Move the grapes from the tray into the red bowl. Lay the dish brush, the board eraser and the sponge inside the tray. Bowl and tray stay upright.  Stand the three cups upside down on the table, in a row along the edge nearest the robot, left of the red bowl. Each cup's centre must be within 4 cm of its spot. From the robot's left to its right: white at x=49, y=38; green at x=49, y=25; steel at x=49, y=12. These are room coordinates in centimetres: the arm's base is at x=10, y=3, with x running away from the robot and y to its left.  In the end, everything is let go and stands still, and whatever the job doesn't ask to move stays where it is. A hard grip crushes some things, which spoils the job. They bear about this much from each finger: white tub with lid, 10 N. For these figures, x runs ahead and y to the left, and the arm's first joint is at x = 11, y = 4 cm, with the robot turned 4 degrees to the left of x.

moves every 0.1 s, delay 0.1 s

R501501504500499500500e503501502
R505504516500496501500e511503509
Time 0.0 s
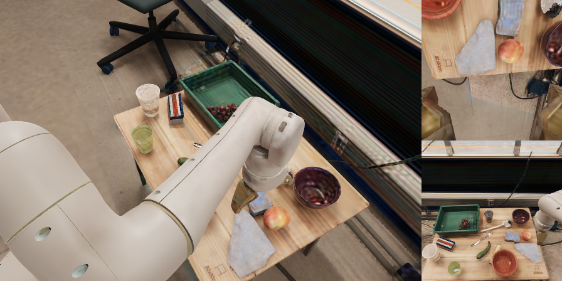C550 R534678352511599505411512456159e461581291

R509509532500491501500e523507520
R511514549500487502500e533511531
R512518564500483502500e540514543
R510522578500480503500e544517555
R505525590499477503500e544519566
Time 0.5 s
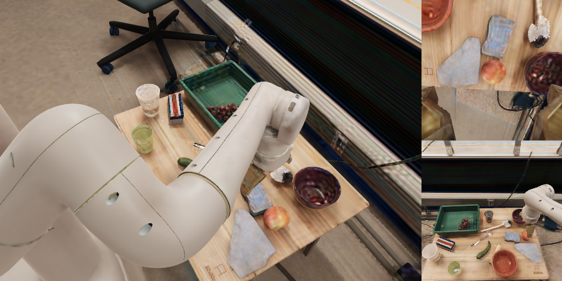C550 R539684373507599507422510438159e473585305

R499527598498476502500e541521576
R491529604498475502500e535522584
R484529606498473502500e527523590
R476529606497473501500e518523593
R469528603497474500500e509522593
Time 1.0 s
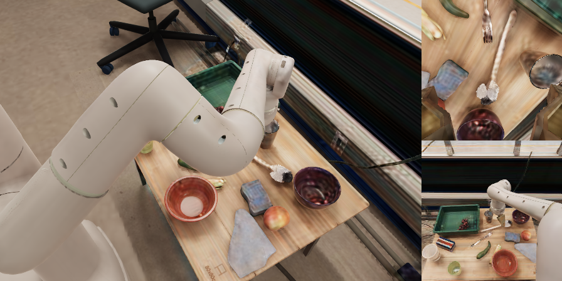C550 R536697422501600506457506410159e490595343

R463527597497475500500e500521589
R460524587497478499500e493519581
R460520575497480499500e488517571
R465516560498483499500e486514558
R473512544498488499500e488510542
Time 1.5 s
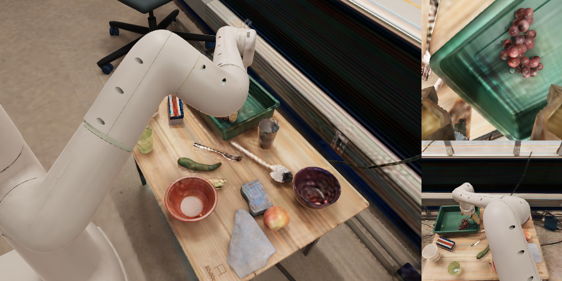C550 R519708465501600502496502400159e489605382

R483507527499493499500e492507526
R492503511e496503510
hold
hold
hold
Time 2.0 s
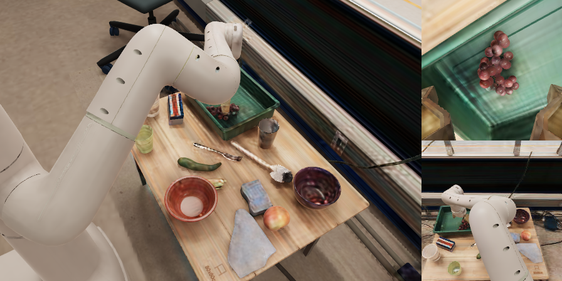C550 R513711475502600501505501400159e486607392

hold
R501500500500500500460
R501500500500500500460
R500500500500500500467
R500500500500500500487
hold
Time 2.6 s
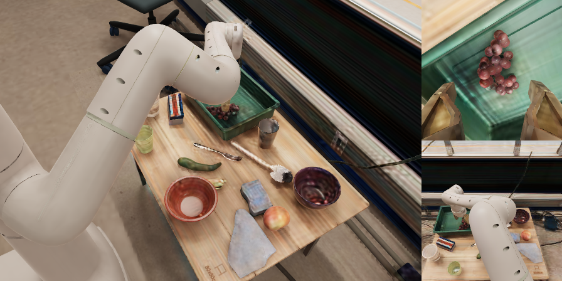C550 R513711475502600501505501400114e486607392

hold
R500513500
R500523500
R499526498500501500500
R499515498
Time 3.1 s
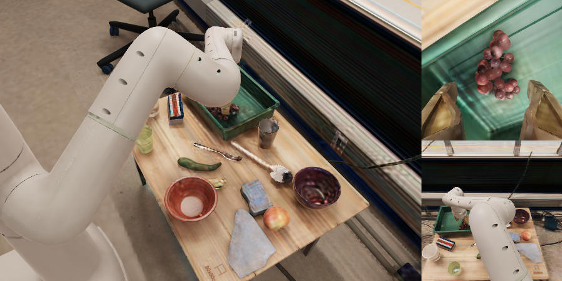C550 R513716475502600501505501400112e487610393

R500511498
R500512500
R500513499
R500511499500501501500
R500508500
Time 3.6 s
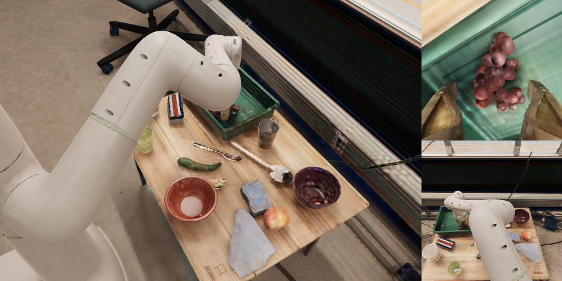C550 R513722475502600501504501400112e488613394

R500506500
R500505500
R500506500
R501506500
R501505500
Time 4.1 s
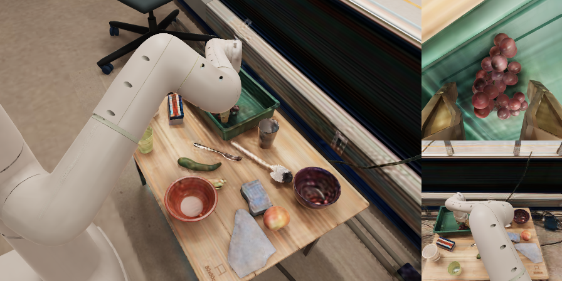C550 R513725474501600501504501400112e488614394

R501503500
hold
hold
hold
hold
R500500500500501500460
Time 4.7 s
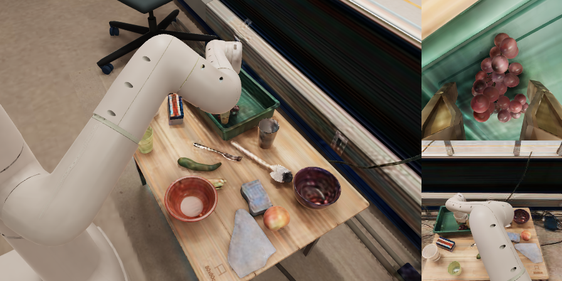C550 R513726474501600501503501400112e488615394

R500500500500501500460
R500500500500500500460
R500500500500500500460
R499502499499500500460
R498504497499500500460
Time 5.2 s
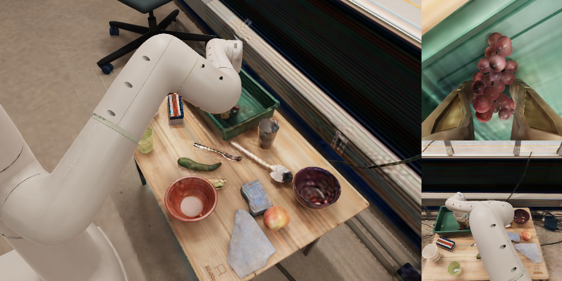C550 R513725475502600502503502400064e488615394

R498504497499500500460
R498504497499500500460
R497487500
R496470502
R496457506500499500460
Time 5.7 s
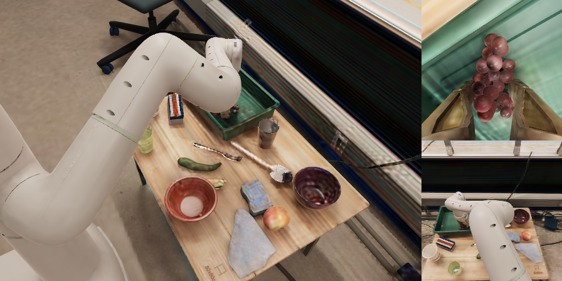C550 R513723475501600501502501400051e488613394

R498453510501499500460
R504454491501505504460
R510457471500510508460
R517457459500512509490
R516457460501512509490
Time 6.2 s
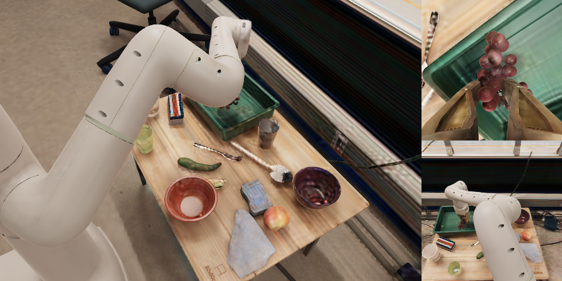C550 R513705470495600499497499400041e487605388

R511472477501507505490
R506488494501503500490
R498496503
R498496503
R498496503
